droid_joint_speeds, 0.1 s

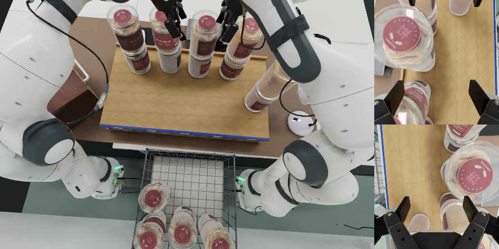R joints 61 2 -36 -75 14 84 -63, 484 -93 455, -1 24 -97, 100 2 0, 88. L joints -53 1 19 -80 -22 97 57, 489 27 454, 3 -45 -89, -100 -5 -1, 88. Camera 2 -1 970, 27 -2 -96, 8 -100 4

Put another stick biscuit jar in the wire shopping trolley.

[-0.24, 0.38, -0.04, 0.45, 0.21, -0.22, -0.14, 0.00, 0.16, 0.29, -0.01, 0.35, -0.17, -0.10, 0.06, 0.00]
